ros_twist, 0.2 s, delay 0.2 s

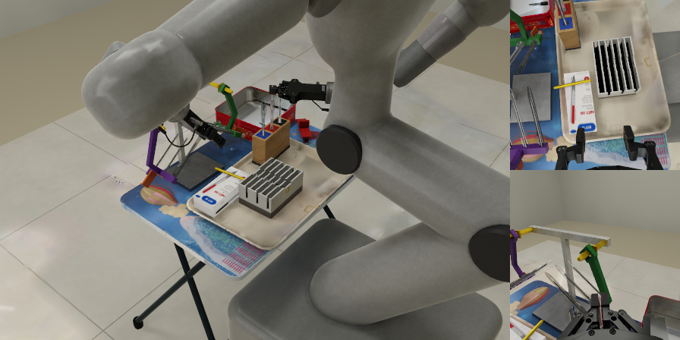R 326 -122 207, 82 58 1, 58 -82 0, 2. L 252 178 242, 1 -61 -79, -100 0 -1, 43. Camera -432 811 860, 53 -60 -61, -75 -66 0

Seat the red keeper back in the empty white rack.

right_twist: {linear: {x: -0.015, y: -0.047, z: 0.078}, angular: {x: -0.59, y: 0.07, z: 0.09}}
right_gripper: {position: 0.014}
left_twist: {linear: {x: 0.000, y: -0.008, z: 0.000}, angular: {x: 0.00, y: 0.00, z: 0.00}}
left_gripper: {position: 0.044}
